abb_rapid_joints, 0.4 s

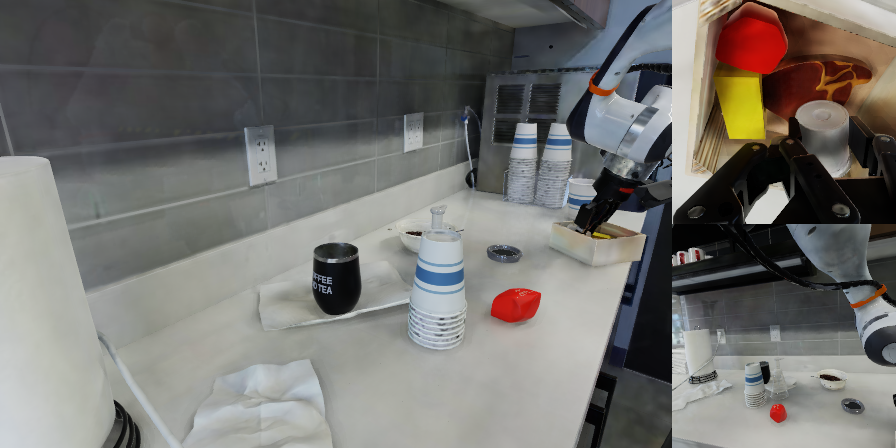R joints -47 28 -2 -120 41 158 -79, 427 -468 47, 34 -4 -94, 11 99 0, 40. Camera 86 534 373, 76 -58 -31, -61 -79 -2
MoveAbsJ [-46.8,28.3,-1.7,-119.6,41.0,157.8,-78.6], vmax, fine, tool0;
g_MoveTo 40.4;

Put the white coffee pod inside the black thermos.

MoveAbsJ [-45.0,21.0,-4.8,-122.4,36.9,153.5,-74.6], vmax, fine, tool0;
g_MoveTo 0.6;
